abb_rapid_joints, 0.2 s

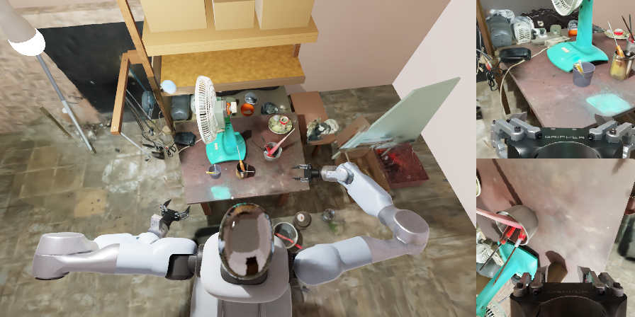R joints 46 18 -100 93 -148 -25 36, 497 -244 144, 30 70 -65, -86 -10 -50, 46. L joints 45 24 54 -137 -67 -33 -21, 310 325 136, 81 -22 -54, -26 -96 0, 103. Camera -110 8 1353, 49 3 -87, 5 -100 -1
T_ROB_R: MoveAbsJ [46.0,17.8,-100.4,92.6,-148.2,-24.7,36.4], vmax, fine, tool0;
T_ROB_R: g_MoveTo 45.7;
T_ROB_L: MoveAbsJ [45.0,23.8,53.6,-136.6,-66.6,-32.9,-21.1], vmax, fine, tool0;
T_ROB_L: g_MoveTo 103.0;

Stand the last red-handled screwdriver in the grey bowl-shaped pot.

T_ROB_R: MoveAbsJ [46.3,4.6,-95.2,104.0,-161.0,-23.4,39.8], vmax, fine, tool0;
T_ROB_R: g_MoveTo 87.7;
T_ROB_L: g_MoveTo 103.3;
